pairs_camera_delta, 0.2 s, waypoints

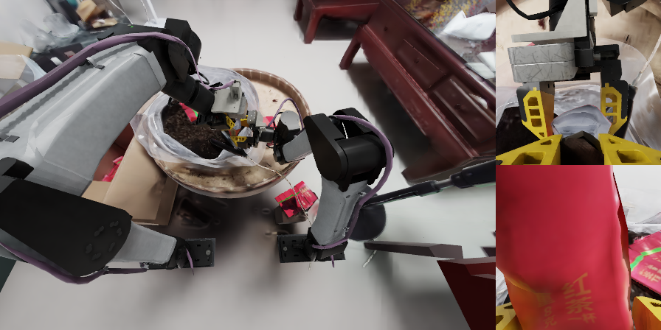R -45 -124 526, -99 -14 1, 14 -97 21, 56. L -48 -130 427, 57 19 80, -16 98 -12, 20. Camera 981, 2 -42 -91

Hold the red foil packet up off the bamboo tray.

R: grip=-5 | L: position x=+3 y=+2 z=+4 rotation rx=+1.5 ry=-1.4 rz=-0.3 grip=-6
